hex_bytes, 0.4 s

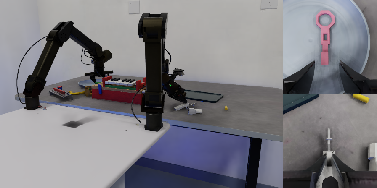R 193 333 1115, 66 71 25, 36 0 -93, 7. L -267 340 1556, -11 87 49, 96 -4 28, 38. Camera 371, 0 26 97, 100 1 0

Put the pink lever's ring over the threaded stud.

800800800800800800FFF7F57F981A8008008008D5
